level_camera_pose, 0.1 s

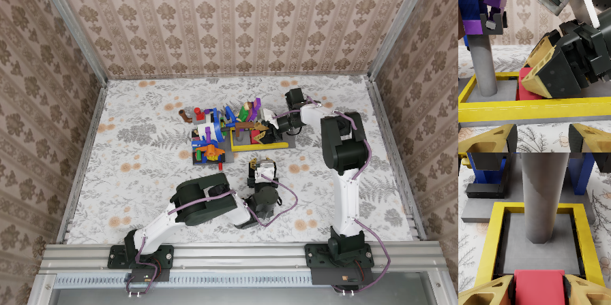R 72 902 581, -87 49 -4, -7 -3 100, 31. L 83 883 457, 1 4 100, 100 -2 -1, 35. Camera 948, -3 87 49, 100 3 0
R518725395413549496493497600031 L521721364501504600600498499035

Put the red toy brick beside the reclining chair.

R518726395413549495493497600000 L521721364501504600600498499034
